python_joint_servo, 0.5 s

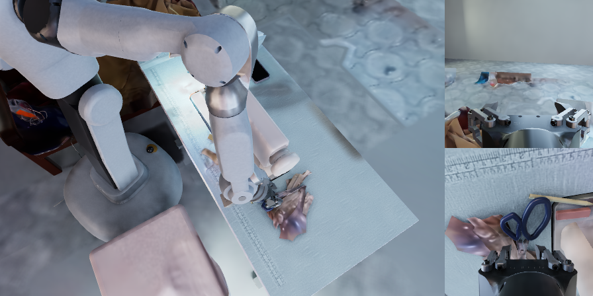R joints -119 -20 -16 89 -37 -29 19, 179 -717 34, 46 -25 -85, 50 86 2, 43. L joints 86 -78 -33 -116 -11 27 4, 536 218 202, 95 -14 -29, -15 -99 -1, 102. Camera -165 -776 945, 35 31 -89, 65 -76 -1
right.servo_j([-2.071, -0.352, -0.277, 1.556, -0.643, -0.506, 0.324])
right.gripper.move(0.043)
left.servo_j([1.495, -1.356, -0.584, -2.032, -0.188, 0.464, 0.070])
left.gripper.move(0.102)

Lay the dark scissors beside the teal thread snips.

right.servo_j([-2.039, -0.302, -0.250, 1.525, -0.709, -0.467, 0.278])
right.gripper.move(0.044)
